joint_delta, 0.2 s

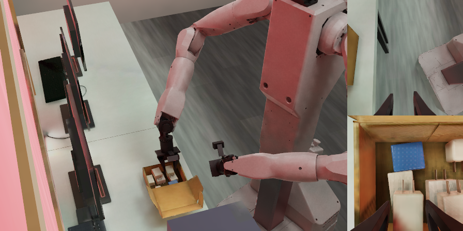R joints -25 -50 61 84 -17 -28 34, 502 -231 47, 16 38 -91, 92 -39 0, 43. L joints 39 36 -80 -92 9 12 53, 387 -53 132, -28 -60 -75, -91 41 1, 23. Torso joints -144. Base. Head -44 60. Camera 1360 852 1548, -48 -59 -65, -78 63 0

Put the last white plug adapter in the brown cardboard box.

R500500500506500500501499 L500500500500500500500501 B500500500
